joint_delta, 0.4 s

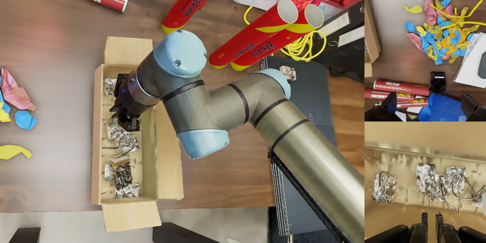R joints 116 -72 101 -117 -80 -74, 422 101 126, -13 14 -98, -98 -18 10, 13. L joints 73 -126 111 -103 -82 -16, 376 372 437, 48 2 -87, -3 100 0, 88. Camera 275 228 849, 18 -37 -91, 2 -93 38

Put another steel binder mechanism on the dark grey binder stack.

R500542550404521498499
